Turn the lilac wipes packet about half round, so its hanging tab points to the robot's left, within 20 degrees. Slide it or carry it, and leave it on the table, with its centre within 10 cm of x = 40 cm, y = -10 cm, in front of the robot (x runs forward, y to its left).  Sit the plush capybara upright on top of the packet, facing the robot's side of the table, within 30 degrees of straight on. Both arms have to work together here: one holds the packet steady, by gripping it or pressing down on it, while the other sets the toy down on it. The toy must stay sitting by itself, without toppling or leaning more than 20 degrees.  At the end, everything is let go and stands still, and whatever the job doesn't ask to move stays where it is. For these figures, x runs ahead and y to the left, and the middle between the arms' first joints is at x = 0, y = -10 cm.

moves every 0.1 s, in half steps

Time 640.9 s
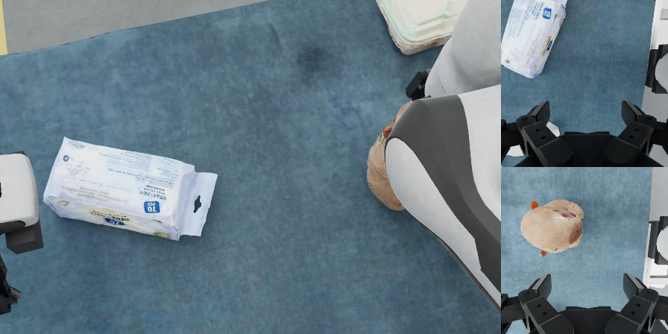C570 R554672318501600498525498403085e584588205 L432674290501600497526497403085e461587178

R506500510500508500500 L512506509500510500460
R512500519500518500500 L525514516500518502460
R514502526500524500500 L542524529498526501460
R511504523500528500500 L549530537498532501464
R504504515500522500500 L536520529498522501473
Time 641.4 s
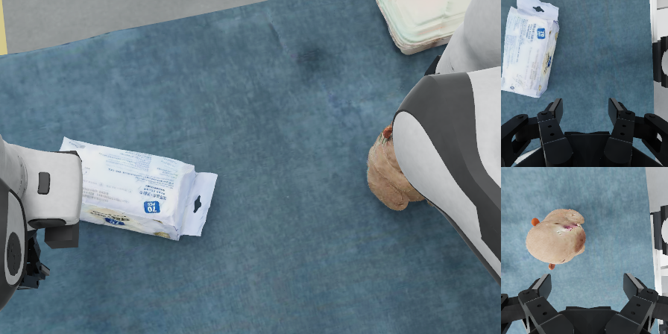C570 R557673323501600498506498400085e581586208 L440679296498600495505496400050e459584184

R505502512500518500500 L536518529498518500481
R505502514500520500500 L544520531498522500491
R508504516500522500500 L556530540498524500500
R503504511500514500500 L538522528500514502500
R503504513500516500500 L533518526500516500500
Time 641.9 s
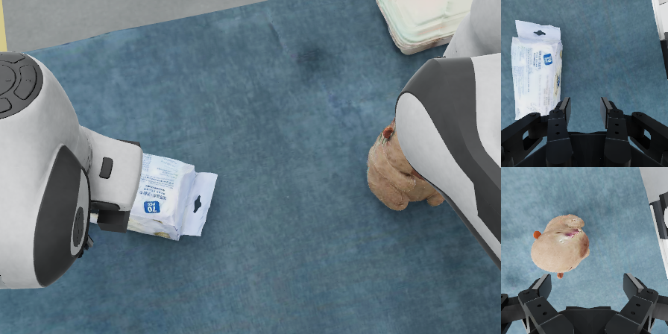C570 R559673326500600498488498401085e579585211 L451684303497600495487494401037e456581194

R504506515500524500500 L540520530500526502500
R508508516500522500500 L551528535498524501500
R508510518500526500500 L545526536498528501500
R508510518500532500500 L536520531498534501500
R509516521500534498500 L533516526497538503500
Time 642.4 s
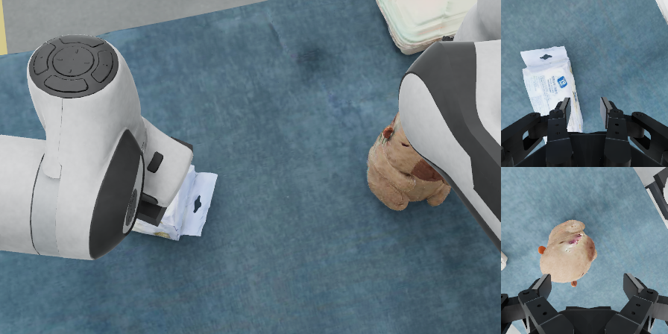C570 R562676330500600498462499407085e576584215 L462690311494600495459492409037e456580204

R509520521500534500500 L532518522497538503500
R506520518500534500500 L520512517498536501500
R505520514500536500500 L517510514498538501500
R503520511500536498500 L515508514498538501500
R502520509500534500500 L515508514498538501500
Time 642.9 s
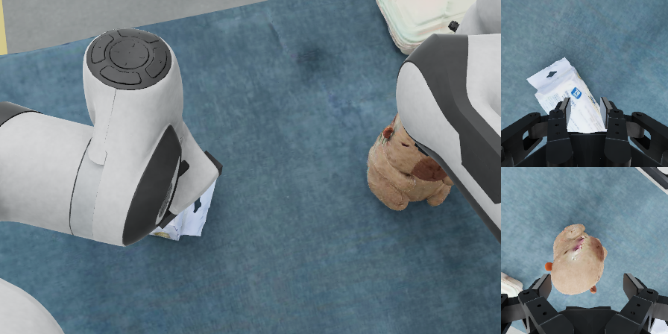C570 R564681334500600498433499425085e573582220 L468693315490599495429489430037e456579211

R501518506502534500500 L510508511497538503500
R501516506502534500500 L510506511497536503500
R500516502500534500500 L512506511498536501500
R500514502500536500500 L510506511498538501500
R499514504500536500500 L506506508498538501500
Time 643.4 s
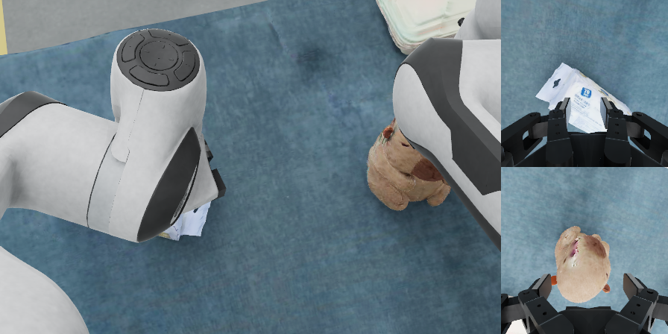C570 R564684335499600499412499452085e570582222 L471695317486599497409486460037e456579214

R498514501500534498500 L508506508497538503500
R498514501500534500500 L508506508498538501500
R500512502502534500500 L508506508498538501500
R500508502500520500500 L503504505500520502500
R498504501
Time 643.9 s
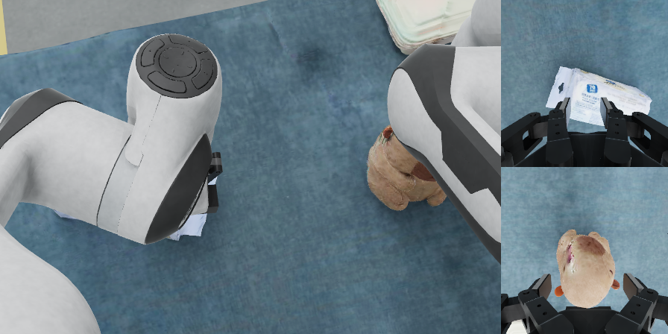C570 R564687335500600500403499475085e568582223 L473696318484599500402484486037e456579215

hold
hold
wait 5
R500522498 L503502503498504500500
R500542498 L507504504498508500500
R500562500 L516506510500514500500
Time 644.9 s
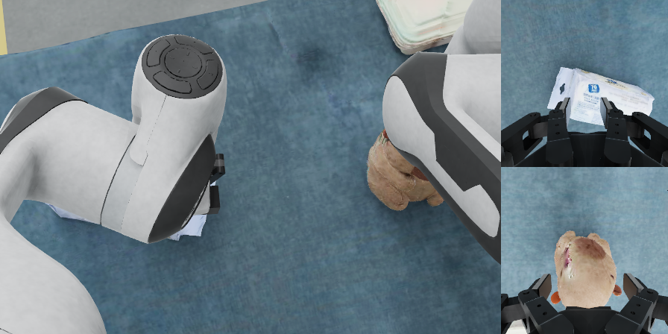C570 R564693334500600499403499476085e568581226 L474697319484599500402484491037e457580217

R500562502 L521508513500520500500
R500554502 L525510514498522501500
R500548502 L525510516498522501500
R500526502 L526508519498522501500
R500512498 L525510514498522501500
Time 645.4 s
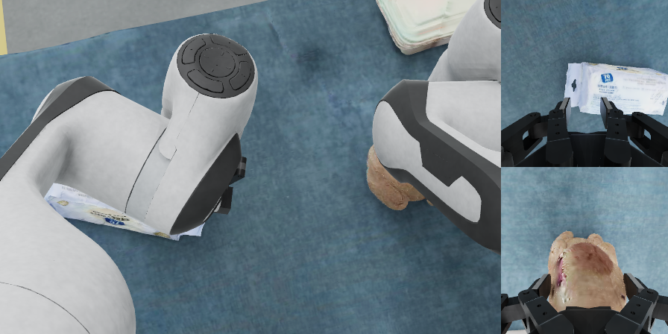C570 R564704335499600499403499476085e569580233 L480699323483599502402483512037e458580222

R502504499502500500460 L524516512501518506500
R502504499502498500460 L524520510502516511500
R502504499500498500460 L526532502504510524500
R503504497500500498460 L527540500506502532500
R503490497500500498460 L527546498507500537500
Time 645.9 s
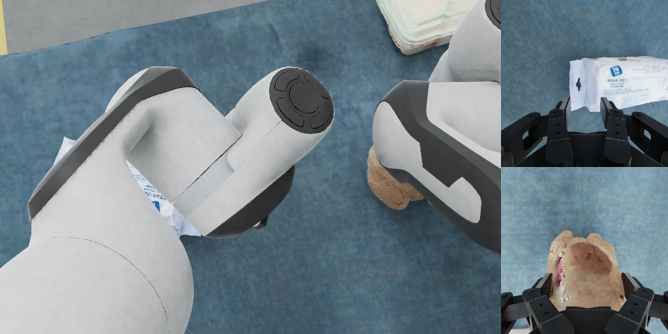C570 R564703335499600500403499475079e569580233 L487708323465593507409464521037e462582231

R503490497500500500460 L516526502505500522500
R502492499 L501502506502500507500
L491490504
L494494499
L501502494
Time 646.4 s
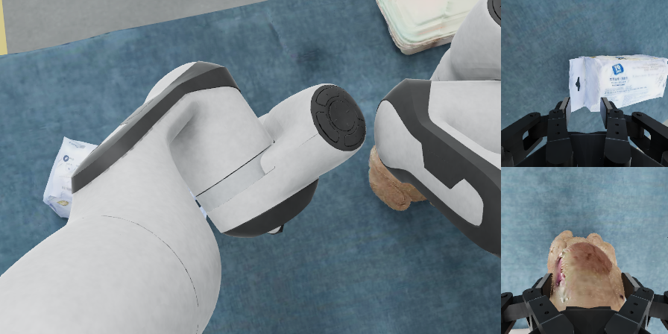C570 R564702335499600499403499475079e569580232 L488710324459591509412458520037e464583235

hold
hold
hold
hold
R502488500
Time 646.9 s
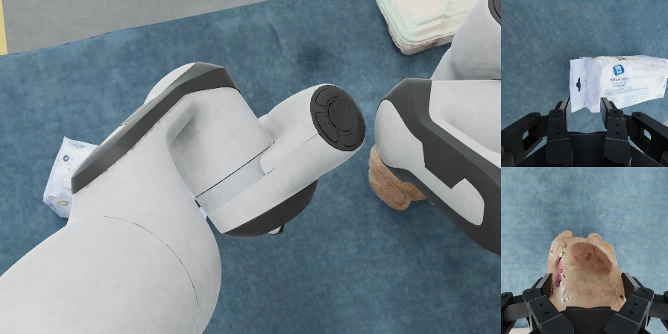C570 R564702335499600500403499475079e569580232 L488710323459591509411458520037e464584235

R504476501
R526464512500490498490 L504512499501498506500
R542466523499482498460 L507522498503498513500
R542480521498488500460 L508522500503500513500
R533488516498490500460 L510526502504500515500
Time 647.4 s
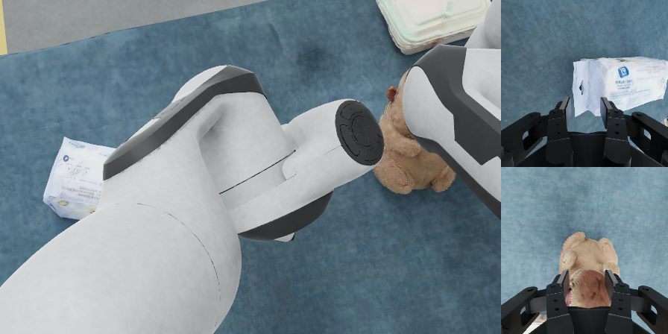C570 R571695339499600500406499466039e570580231 L490714323453588510414452519037e466585239

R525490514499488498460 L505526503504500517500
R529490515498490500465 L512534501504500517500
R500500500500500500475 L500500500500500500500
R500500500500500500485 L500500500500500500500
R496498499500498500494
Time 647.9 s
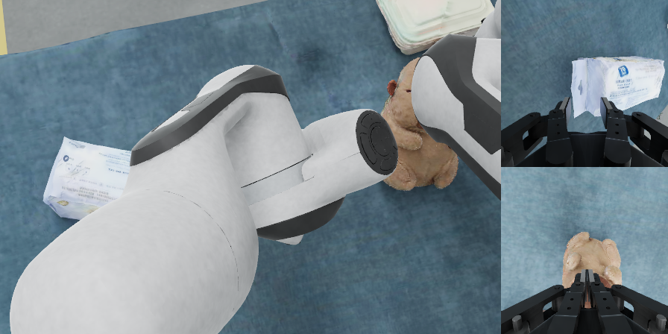C570 R574693341500600500408500462001e570580232 L490716323447584510418446518037e468587242

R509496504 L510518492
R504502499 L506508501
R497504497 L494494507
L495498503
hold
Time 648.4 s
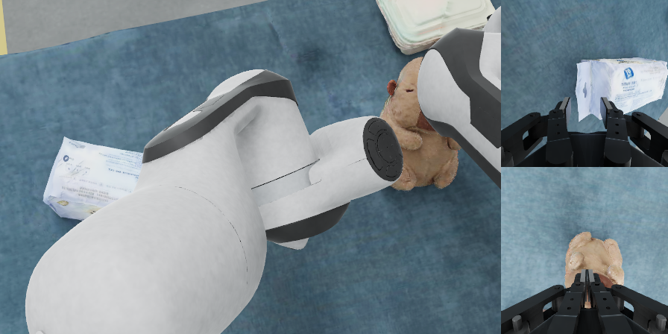C570 R574693341499600500408499461001e571580233 L491718322446584510418445518037e469588245

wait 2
R501500496 L495518503502500509500
R501500494 L492536506504500515500
R500500492 L489562510506500524500
R498500489 L486568513508502527500
R500498492 L491542510506502518500
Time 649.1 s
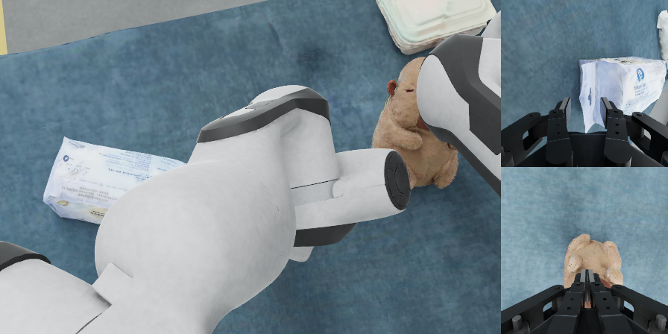C570 R574693340499600500408499462001e570580231 L488730323433573514429432517037e475595255

R500498492 L487530509504500509500
R498500491 L476522513503500505500
R500500492 L480524507
R500500492 L487526503
R500498492 L486514507
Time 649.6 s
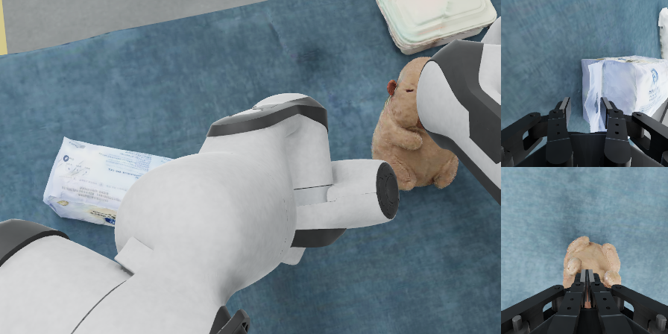C570 R574693338499600500408499462001e570580230 L484736324431570515431429516037e477599259

R500500492 L486512507
R499498494 L489508502500500500485
R498498493 L496496501502500500485
R498498493 L494490501502500500474
R499500496 L492488500500500500483
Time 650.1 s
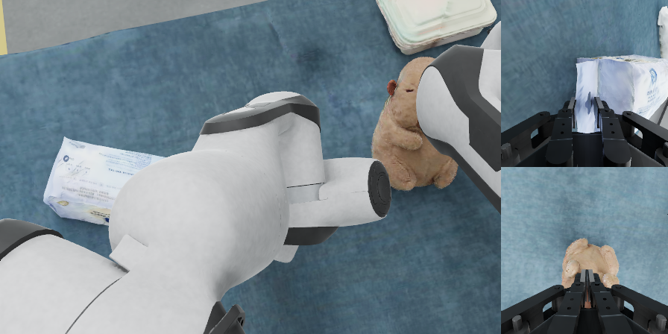C570 R574693337499600500408499462001e570580228 L482736325430570515432429515018e476599259

L492488500500500500478
L496488499500500500485
L499494496498500500494
L501496496
L499490498
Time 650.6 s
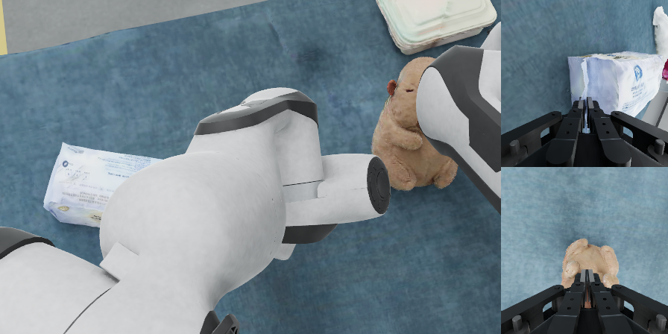C570 R574693337499600500408499462001e570580228 L481733326430570515432429515003e475597257

L499490498
L499496498
hold
hold
hold
R500488502500500500540
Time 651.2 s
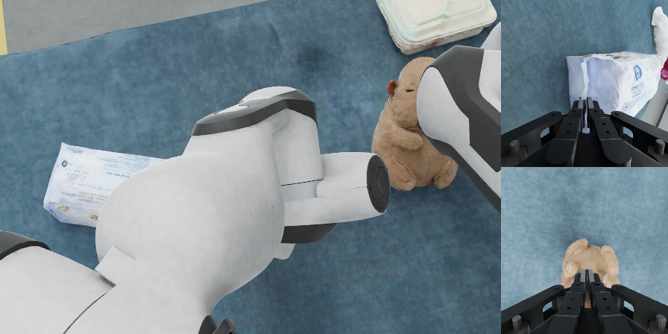C570 R574693337499600500408499462003e570580229 L481732326430570515432429515003e475597257

R499476504498500500540
R494466517490504500540
R490466531484506498540
R487480554476510498540
R486494558472512497540
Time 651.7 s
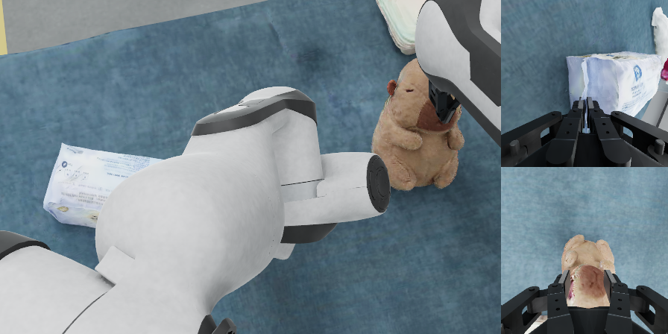C570 R571687344499599486406494468045e571580239 L481732325430570515432429515003e475597257

R492500539480506499540
R492496531486504499535
R492492523488506499526
R490494531486506499517
R495500530488506497508
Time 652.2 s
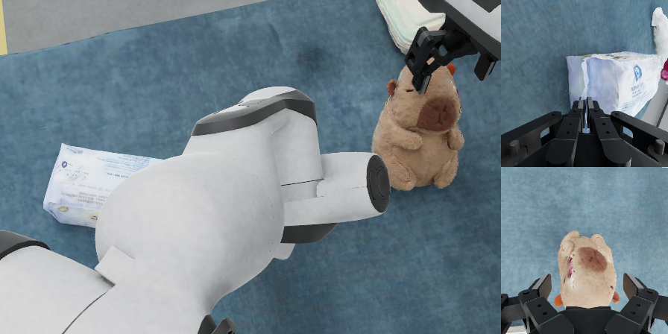C570 R569687353497596473404490474085e574581257 L481732325430570515432429515003e475597257

R499498514492504498500
R495496511494502499500
R495496511494502499500
R496498516492502498500
R496498516492502498500
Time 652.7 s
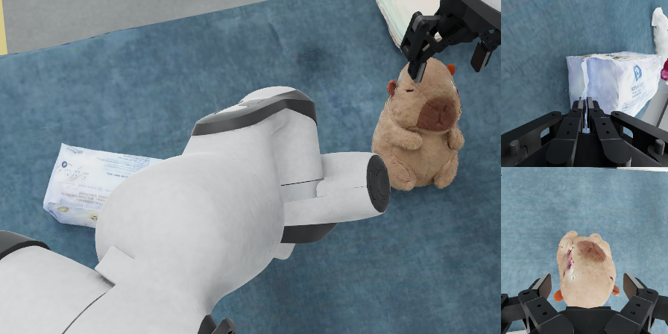C570 R568687356497594466403489477085e575583265 L481732325430570515432429515003e475597257

R496498516494502499500
R497498512496502499500
R499498504
hold
hold
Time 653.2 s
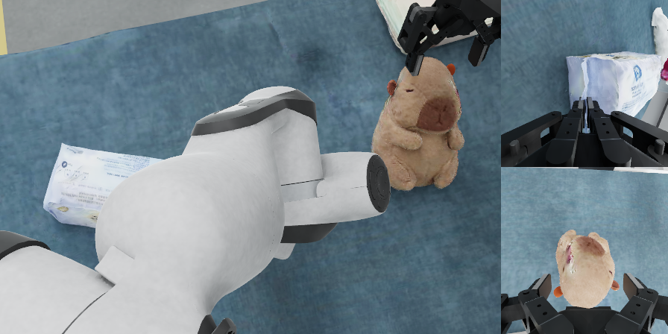C570 R568687358496593464403488478085e575584268 L481732325430570515432429515003e475597257

hold
R500518492
R499540485
R499558479
R498560481
R500552484
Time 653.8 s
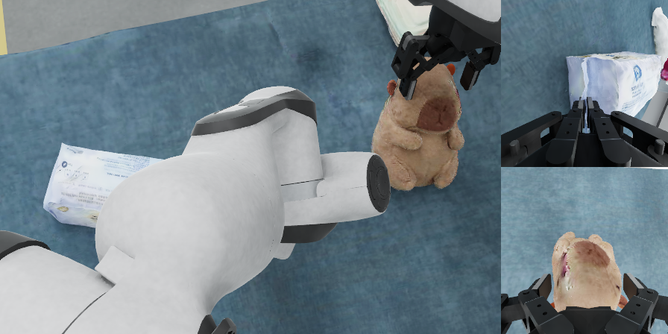C570 R567698353497593464403488478085e575584269 L481732325430570515432429515003e475597257

R499548485
R499526494
R500512498
R502506500502502499460
R502506500502502499460
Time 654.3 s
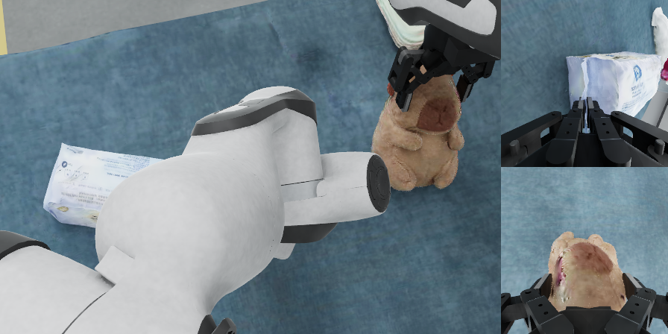C570 R567702352497593464403488479080e575584269 L481732325430570515432429515003e475597257

R502506499500500498460
R504506499500500500460
R504496499500500500460
R504484499500500500460
R502468499506496499490
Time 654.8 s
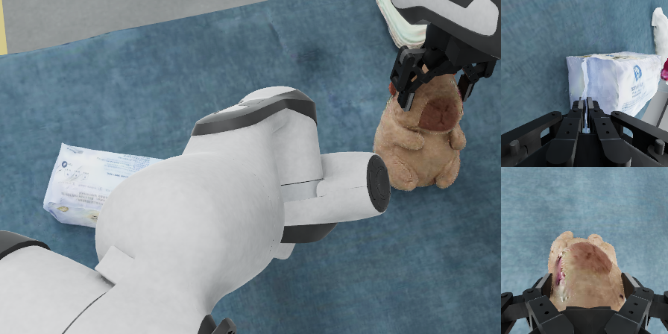C570 R567700352497594465403489478079e575584267 L481732325430570515432429515003e475597257

R500456500511494498490
R500464500521490499490
R500478500527486500490
R502488499525488500490
R501486496520490501490
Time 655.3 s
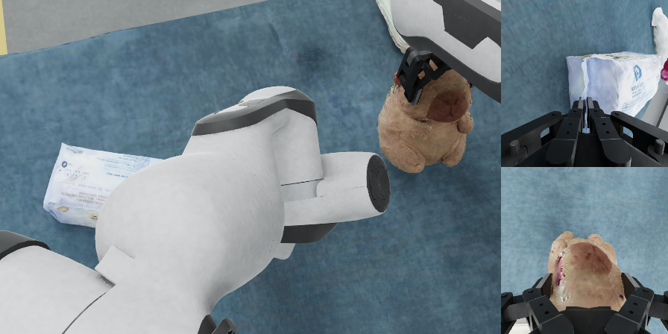C570 R567692352500599483406494467079e573580254 L481732325430570515432429515003e475597257

R498492501512496501490
hold
hold
R499500504
R499498504
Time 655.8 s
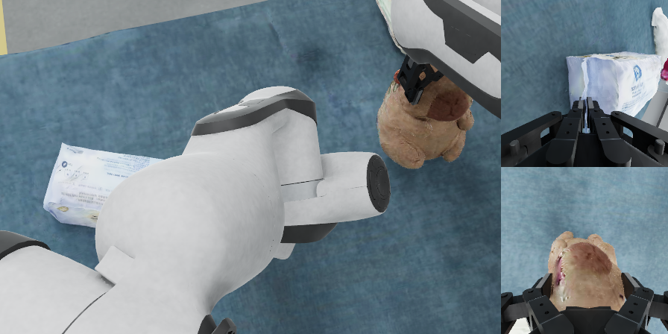C570 R567692352500599487406495466079e572580251 L481732325430570515432429515003e474597257

hold
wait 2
L498496500500488498497
L494492499499476496497
L487492501498466493497
L487498503499464494497
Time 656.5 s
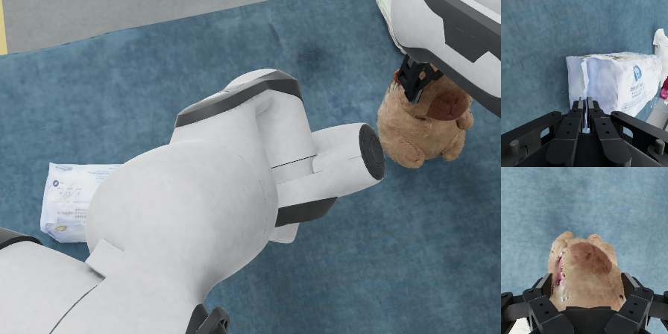C570 R567692352500599487406495466079e572580251 L479731326431573502427431502003e473597258

L486502499499462496497
L488502497499462496497
L490498500499460494497
L487496503501460494497
L487498501501460496497
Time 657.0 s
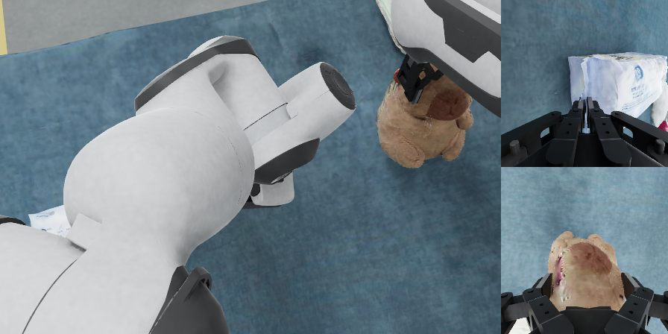C570 R567692352500599487406495466079e572580251 L475731326438576479429435474003e471600263

L490500498501462496497
L490500498501462494497
L488498499501462494497
L488498499501462494497
L492500500503462497497
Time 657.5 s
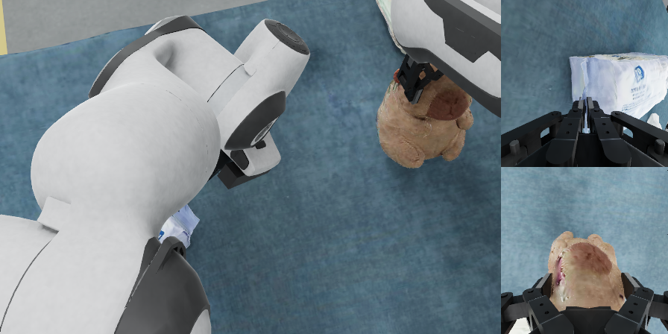C570 R567692352500599487406495466079e572580251 L471731326453579461440439449003e467602266

L492500500503460497497
L490498500503460497497
R496484499 L490498500503462495497
R492468498 L492498498503462497497
R482446491500498500490 L494498499505464497497
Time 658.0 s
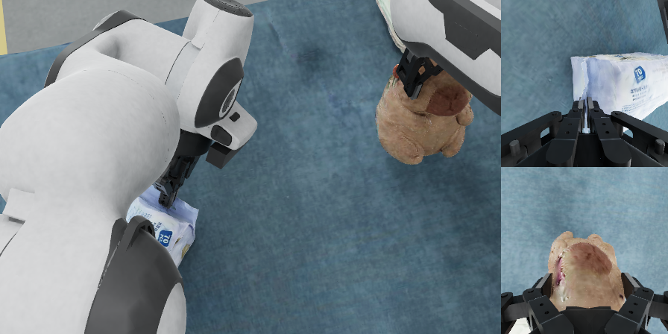C570 R566687353500599487406495466079e572580249 L468731326472581449461442429003e463603268

R475436486 L494498501505466497497
R479456487502500500490 L496498499505476497497
R471466485 L497498497502480499497
R459468482 L499498496502476499497
R446456478500498500490 L497498497502474499497
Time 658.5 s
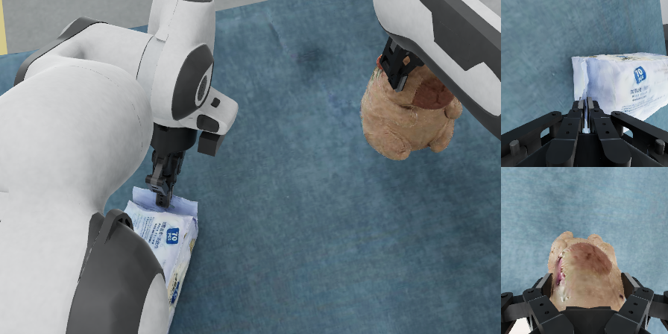C570 R557676349499599488406495465078e570579242 L467730326485583446479444420003e459602267

R442458476 L492498500504474499497
R444474476502500500490 L496498499504474499497
R442482478 L499498498504474499497
R440484475 L495498497502474499497
R439488473502498499490 L494498499504474499497
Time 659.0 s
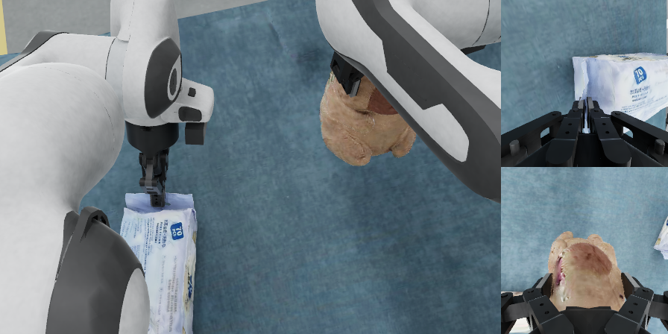C570 R540669343499599490407496464078e569580235 L465730326499585447498447415003e456601266

R438490475 L496498499504474499497
R438494475 L498498500502474500497
R440496477 L499498498500472500497
R440498477502500500490 L496500501500474500497
R436498476 L496500501500474498497
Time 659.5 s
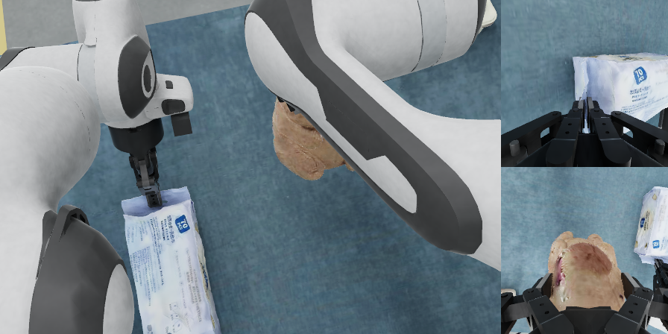C570 R523668337499600492407496463078e567580233 L463730326511585448519447417003e454600265

R436502476 L496498499500474498497
R438502477502500499490 L498498500500474498497
R437506480 L496498499500472500497
R437508479 L498500501500470500497
R445508482502500500490 L498498501500474500497
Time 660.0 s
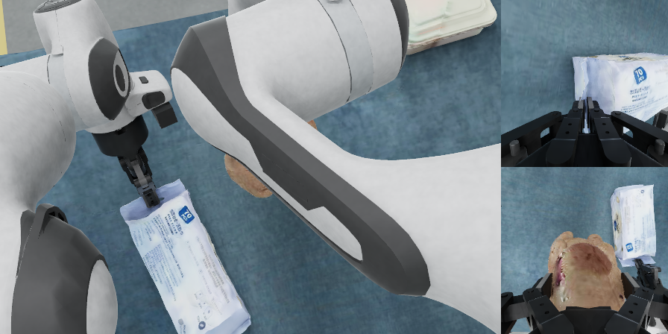C570 R506669331500600493407497463078e566580234 L462730326524584452539446425003e451599264

R450508484 L496498499500470500497
R452508484502498500490 L496498501500464500497
R456510485502498500490 L494498501502460499497
R464508489 L494498501500460498497
R477508492504500499490 L496498499500462498497
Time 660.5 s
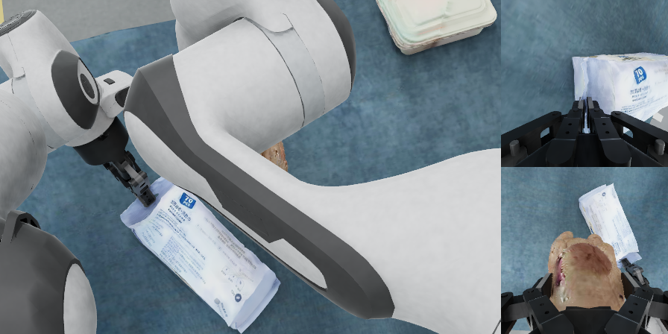C570 R495671327499600495408497462078e565580235 L460730326539584462562446443003e449597262

R479506493 L496500499500462498497
R483508496504498499490 L496500501500460498497
R485508494 L496498499500460498497
R486508497 L498500501502462500497
R488506497504500499490 L498502501502462500497
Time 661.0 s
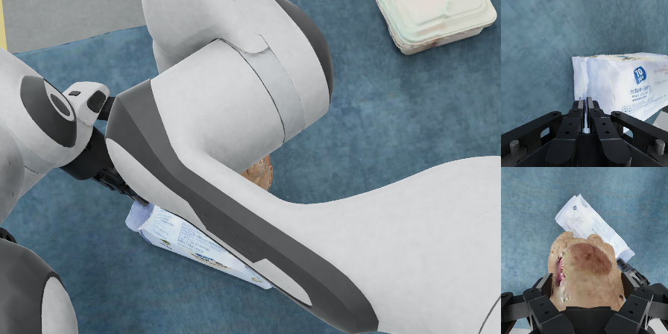C570 R490673325499600497408498461078e564580236 L459731326551583479577445469003e447594258

R490506500 L498504500500460498497
R491506496504498499490 L496504501500460498497
R493508496 L496504501500462500497
R492508498 L498502500502462500497
R494508499504498499490e490502491 L500500500502460499497
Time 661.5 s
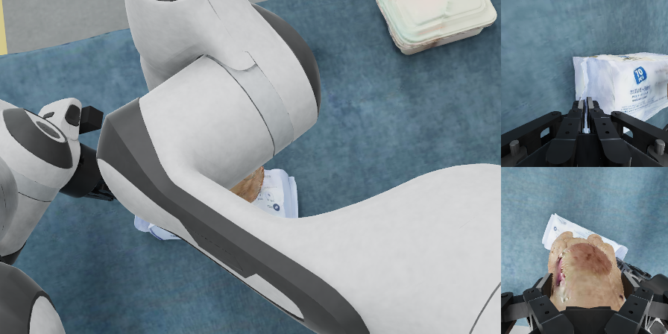C570 R487674324499600500408499460078e563580236 L458732326556583498583444498003e447592254

R494508501e488502489 L498500500502460499497
R499504498 L500500500500478500497
L500500500502494500497
hold
hold
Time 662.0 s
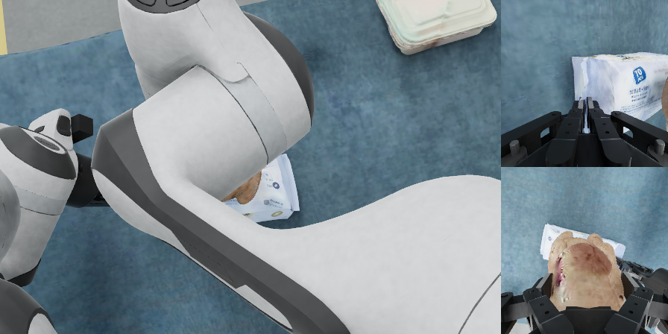C570 R486675324499600501409499460078e562581235 L458732326556582506582443509003e447590252

hold
hold
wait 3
R501504502
R503508503
R503512503
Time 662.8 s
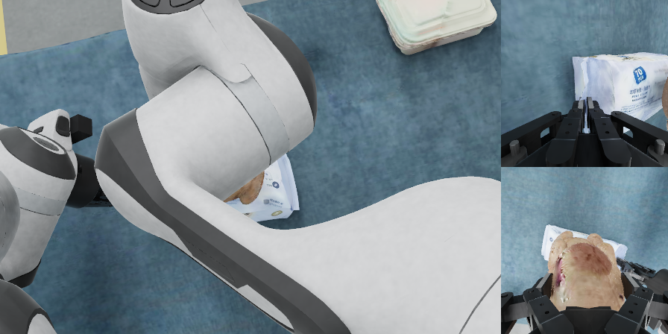C570 R487676324499600501409500459078e562581235 L458732326556582506582443509003e447590252

R501514504
R499514504
R497514503
R498512501
R500512502
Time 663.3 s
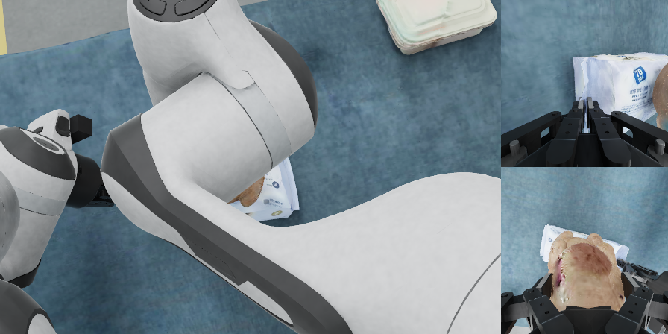C570 R487679325499600501409499459078e562581236 L458732326556582506582443509003e447590252

R500514502
R500500500
R500500500
hold
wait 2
R500500500500500500514
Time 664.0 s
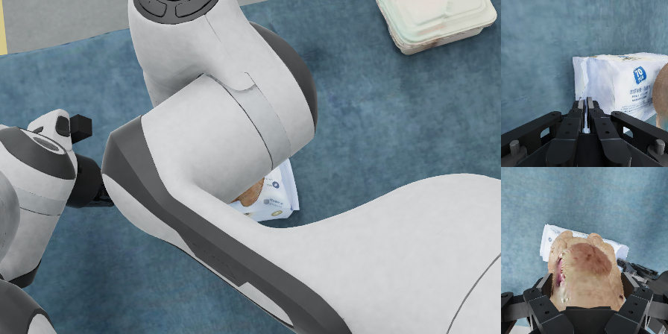C570 R487679325499600501409499459078e562581236 L458732326556582506582443509003e447590252

R500498500500500500507
R500498500500500500507
hold
R500488500
R500478500
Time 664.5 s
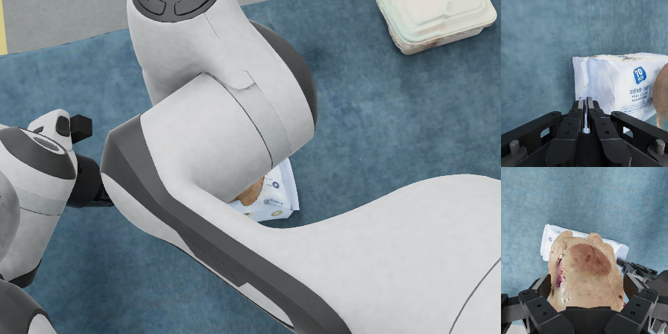C570 R487677325499600502409500459085e562581235 L458732326556582506582443509003e447590252

R500458500 L494502499498500500514
R500448498 L486504499498500500513
R500438498 L476496498500500500523
R500436498 L471488499500500500515
R500442498e494504482 L466464498500500500514
